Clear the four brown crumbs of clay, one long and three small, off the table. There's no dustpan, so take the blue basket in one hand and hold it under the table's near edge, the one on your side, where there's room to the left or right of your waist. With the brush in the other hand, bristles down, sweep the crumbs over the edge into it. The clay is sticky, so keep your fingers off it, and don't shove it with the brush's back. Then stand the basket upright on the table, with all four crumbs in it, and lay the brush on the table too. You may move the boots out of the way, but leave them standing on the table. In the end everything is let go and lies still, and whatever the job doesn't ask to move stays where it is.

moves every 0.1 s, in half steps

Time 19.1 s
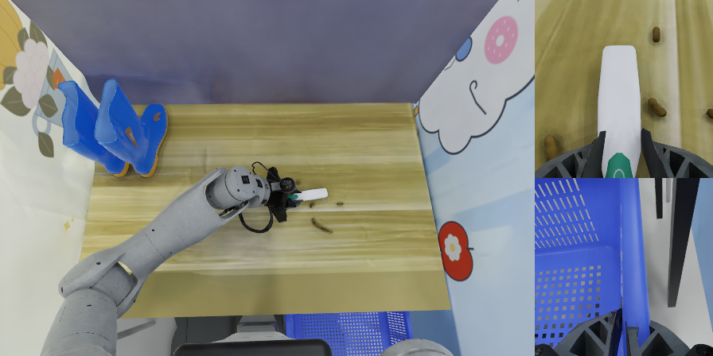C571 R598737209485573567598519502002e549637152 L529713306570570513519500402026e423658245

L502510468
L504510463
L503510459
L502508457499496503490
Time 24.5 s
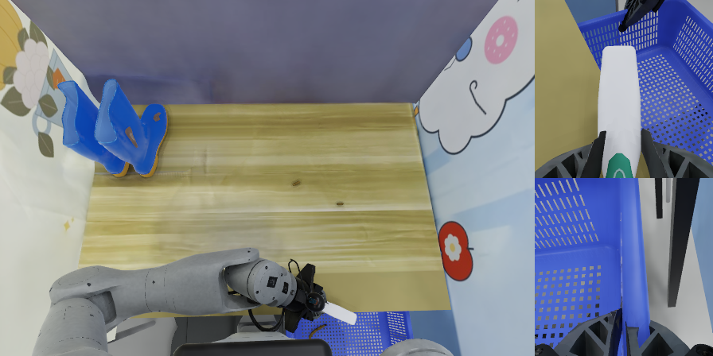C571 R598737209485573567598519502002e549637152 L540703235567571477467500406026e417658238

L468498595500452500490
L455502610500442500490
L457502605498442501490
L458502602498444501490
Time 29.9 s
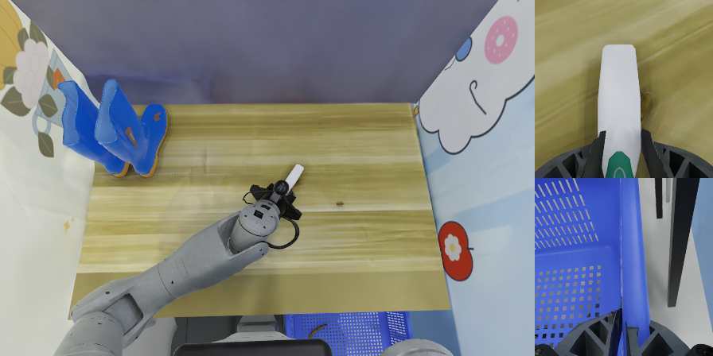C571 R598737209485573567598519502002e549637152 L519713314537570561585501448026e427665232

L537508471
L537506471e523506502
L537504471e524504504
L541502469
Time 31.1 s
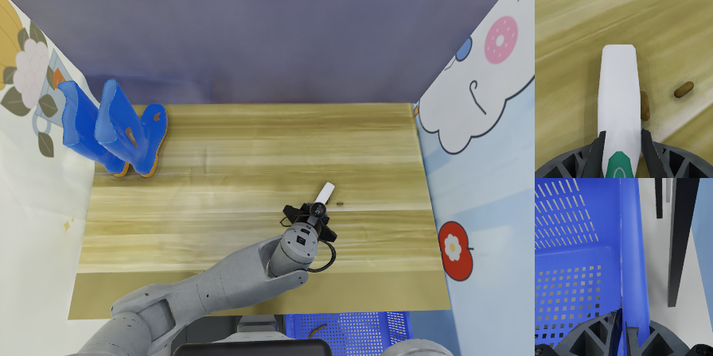C571 R598737209485573567598519502002e549637152 L541713300537571560585501447026e443668231

L541504474498510501490
L540502472498512501490
L539498470500514500490
L537500471500522500490
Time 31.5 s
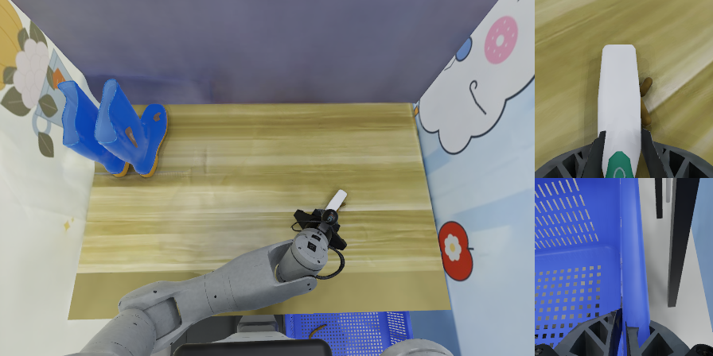C571 R598737209485573567598519502002e549637152 L549713294543571556579500439026e445668233

L535502472500528500490
L525502479500532500490
L522502481501534502490
L517502481501534502490
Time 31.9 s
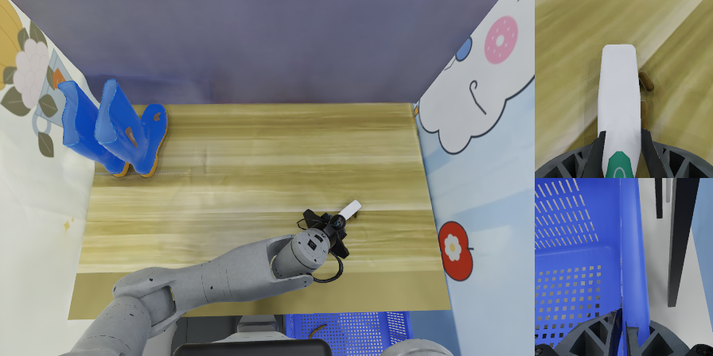C571 R598737209485573567598519502002e549637152 L555713289555571544563499422026e442665240

L518500478501536502490e479468559
L516502477501536502490e482466560
L517500474503536501490
L514500469503534501490
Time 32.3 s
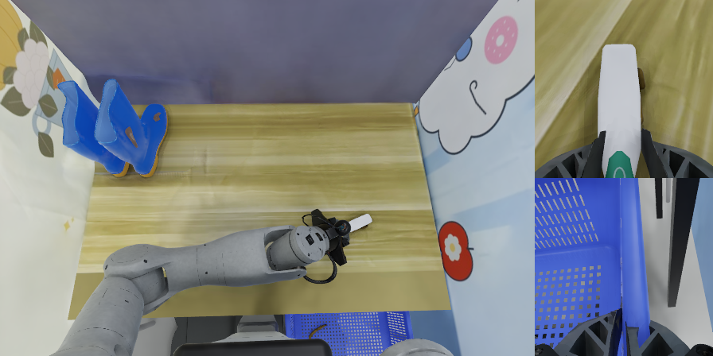C571 R598737209485573567598519502002e549637152 L560713283565571528541499409026e439659250

L515502466501532502490
L514504464501530502490
L512504461503530501490
L512502455501530502490
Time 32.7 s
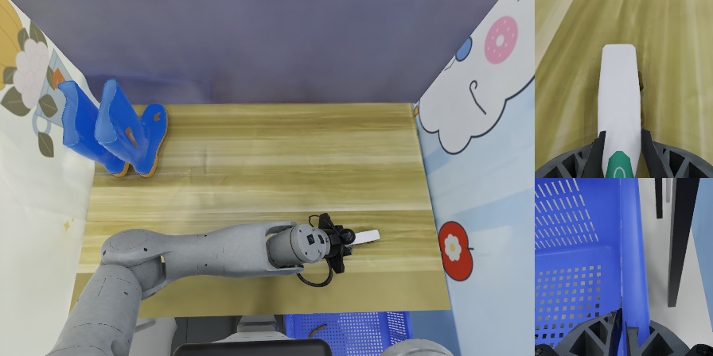C571 R598737209485573567598519502002e549637152 L563713275570570513520499402026e439654257

L508500452501530502490
L505502451501530502490
L504504452501530502490
L501504451501528502490
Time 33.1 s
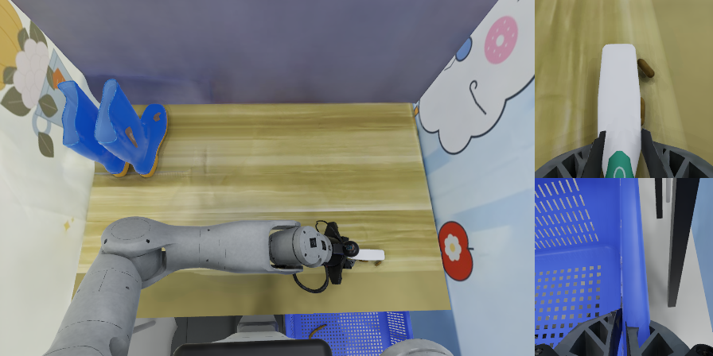C571 R598737209485573567598519502002e549637152 L564713265571571498498499400026e439650262

L498504450501526502490
L496504444500524500490
L492504442500524500490
L489506439501524502490
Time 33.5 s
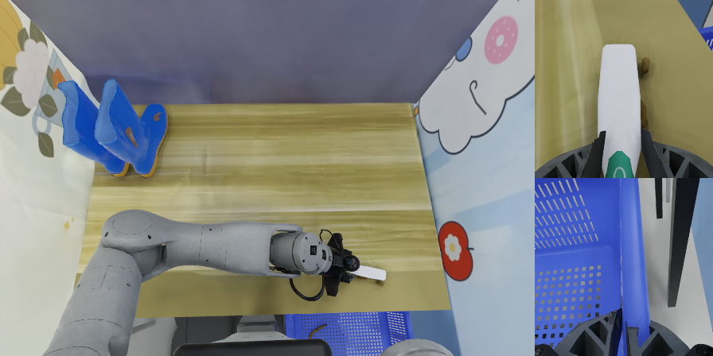C571 R598737209485573567598519502002e549637152 L563713255570570487482500402026e440647264

L487502440501522502490
L482500435499520503490
L481502436499518503490
L480502439500516500490
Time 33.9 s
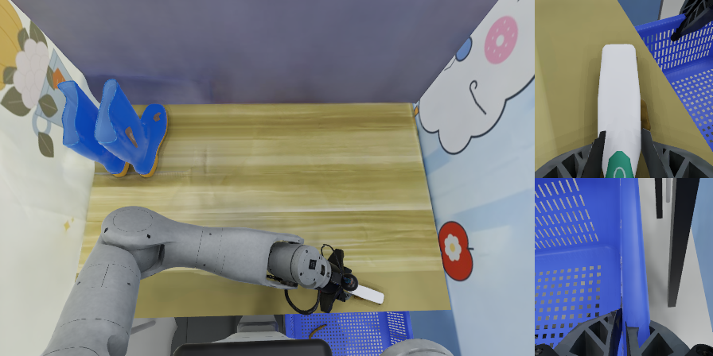C571 R598737209485573567598519502002e549637152 L560713242567571478469500405026e439646265

L480504439500514500490
L476504436500510500490
L473504435
L482508458
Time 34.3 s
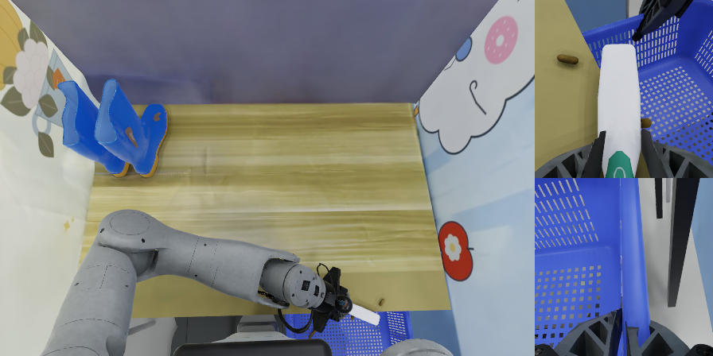C571 R598737209485573567598519502002e549637152 L557713231566570474464500407026e437647264

L491490482
L496466495
L500444513
L504436531
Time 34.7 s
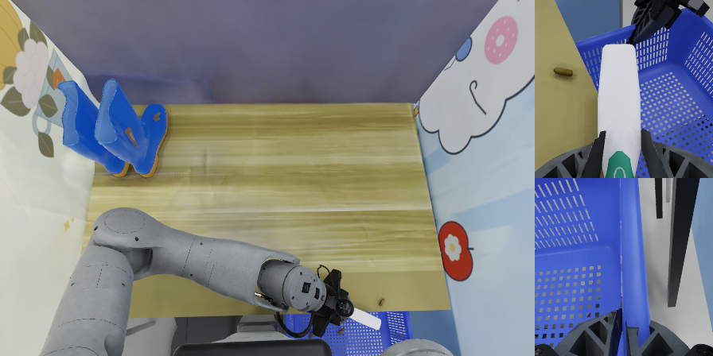C571 R598737209485573567598519502002e549637152 L555706231565571474463499407026e436646265

L503462525
L502490508
L498506496
L498508496
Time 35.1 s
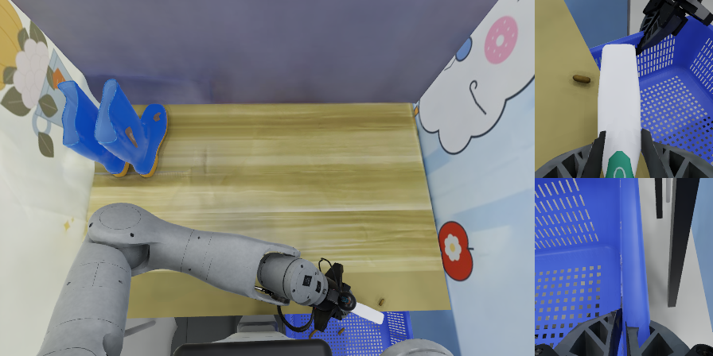C571 R598737209485573567598519502002e549637152 L556703234566571474464500407026e435644266

L500500500
L500500500
hold
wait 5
L537498522500518500490
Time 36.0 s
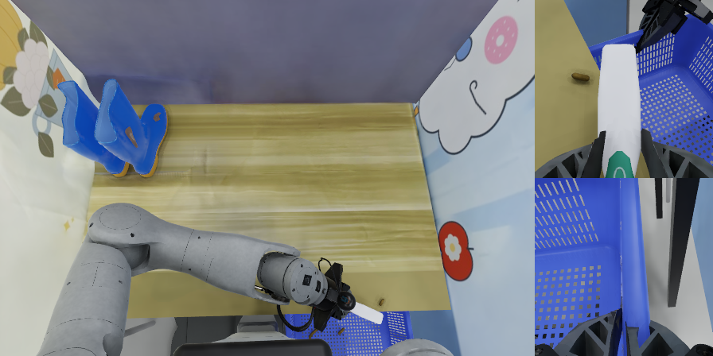C571 R598737209485573567598519502002e549637152 L557704234565570471461498408026e438643267

L573496545500538500490
L591494570506542499490
L594494571507542501490
L584502560507540501490
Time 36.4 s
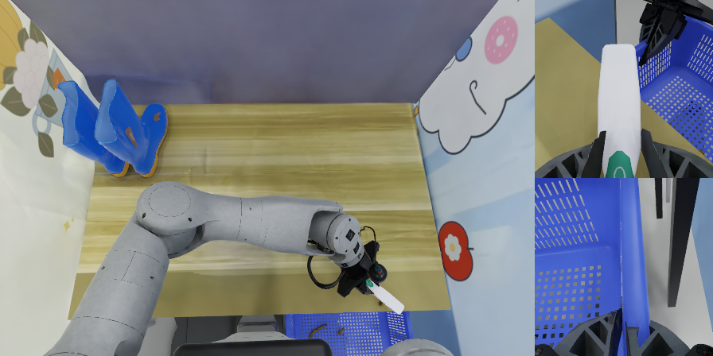C571 R598737209485573567598519502002e549637152 L573703245553570453434499425026e462633273

L576506552504534500490
L546528531503520501490
L524542513503506501490
L505532497
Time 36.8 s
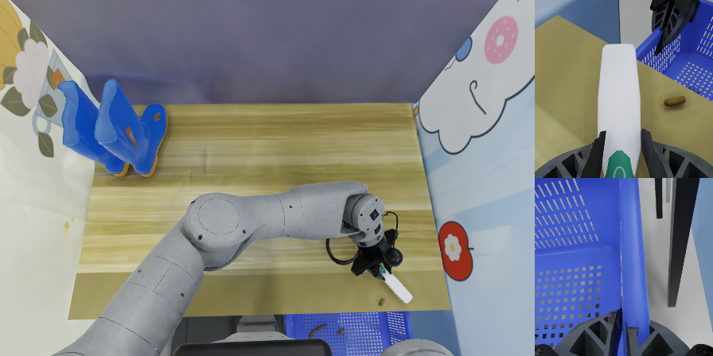C571 R598737209485573567598519502002e549637152 L581708251547571448425501434026e479631268

L502510495
L500500496
hold
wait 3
L499510498
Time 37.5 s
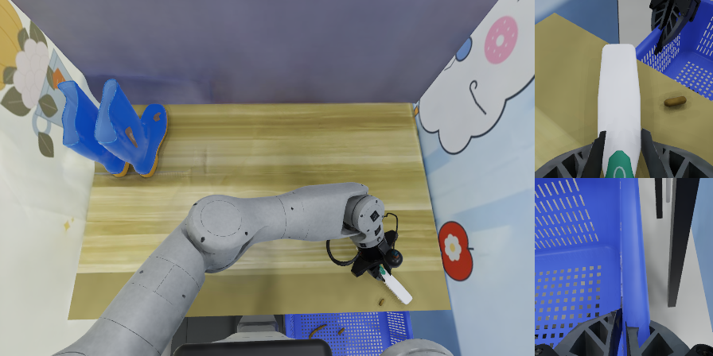C571 R598737209485573567598519502002e549637152 L581709251547571447425500434026e480632267

L496522497
L496522495
L497512495
L495508494
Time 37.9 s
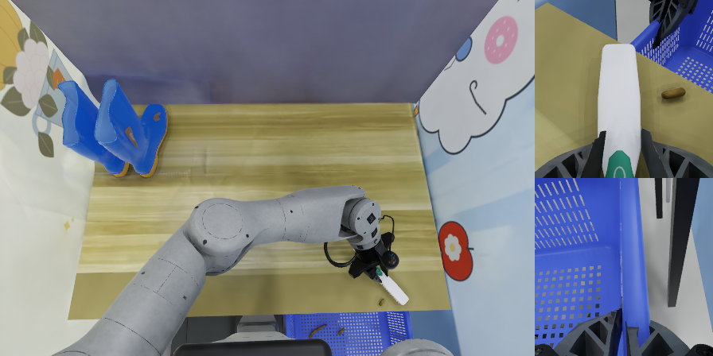C571 R598737209485573567598519502002e549637152 L581712250547571447425500434026e479633266

L491506491
L486506489501500502490
L485506487e479518501
L480506485e472520502
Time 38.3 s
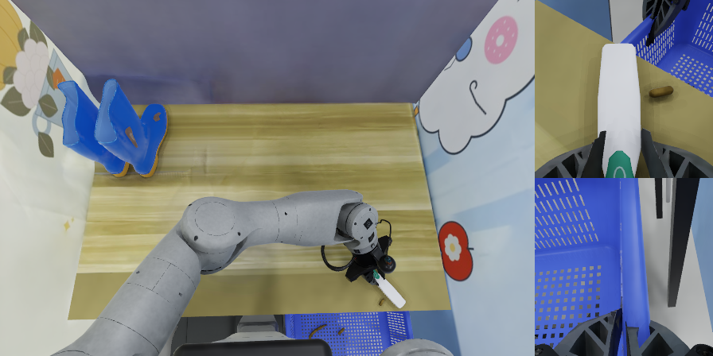C571 R598737209485573567598519502002e549637152 L578713247546572448425501434026e476635267

L474506479
L471506476
L466504474
L462502472
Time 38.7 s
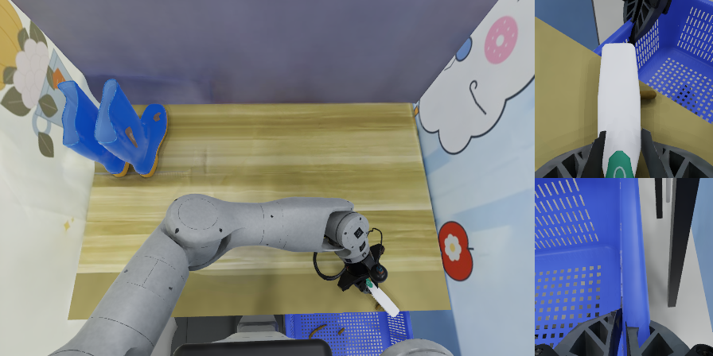C571 R598737209485573567598519502002e549637152 L573713242547571448425500434026e469637269

L459504471
L459506471
L459506471
L459504469
